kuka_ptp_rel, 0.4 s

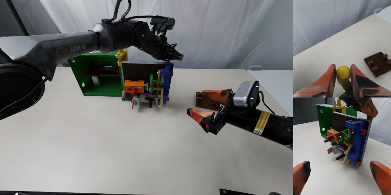R joints -17 74 -13 -75 -64 35, 258 -174 195, 67 70 -23, 72 -69 -1, 99. L joints -33 121 -108 -6 27 4, 466 -98 243, 63 -53 -57, -65 -76 -1, 20. Camera -14 -12 481, 72 0 -70, 0 -100 0

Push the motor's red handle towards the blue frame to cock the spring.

R: PTP_REL {A1 0.03, A2 0.13, A3 0.05, A4 0.11, A5 -0.03, A6 -0.20}
R: GRIP(99.6)
L: PTP_REL {A1 -2.30, A2 -8.33, A3 13.84, A4 -0.71, A5 -5.70, A6 0.87}
L: GRIP(14.0)
